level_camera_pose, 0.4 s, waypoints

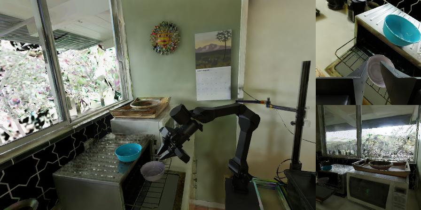R -13 347 575, -76 64 -13, -36 -25 90, 24. Camera 624, -2 22 98, 100 7 0
R497587394424564487464475590024

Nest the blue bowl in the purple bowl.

R497585394424563487464475590024
